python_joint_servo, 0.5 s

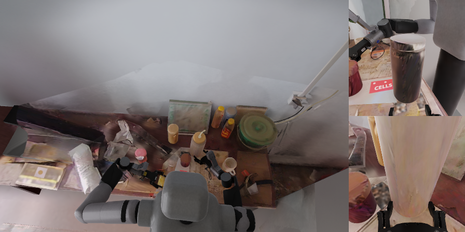R joints -20 13 -2 -113 -1 21 32, 421 -102 38, 73 55 -40, 60 -80 0, 70. L joints 1 58 29 -94 -32 -18 -79, 225 135 41, -25 -90 -35, -97 25 3, 64. Camera -98 48 1300, 54 3 -84, 7 -100 1
right.servo_j([-0.354, 0.229, -0.026, -1.968, -0.017, 0.365, 0.561])
right.gripper.move(0.070)
left.servo_j([0.020, 1.016, 0.500, -1.642, -0.556, -0.321, -1.374])
left.gripper.move(0.064)

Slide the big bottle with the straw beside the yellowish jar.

right.servo_j([-0.062, 0.164, -0.164, -1.770, -0.077, 0.461, 0.545])
